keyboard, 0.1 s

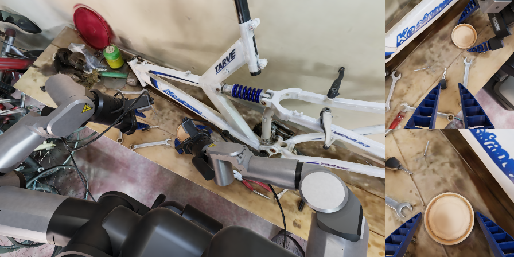R -22 792 230, -38 74 55, 82 0 57, 99. L -181 662 242, 40 91 12, 30 0 -95, 32. Camera 809, 0 95 31, 100 0 0

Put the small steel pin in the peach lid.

R> z2 L> f1 w1 x1
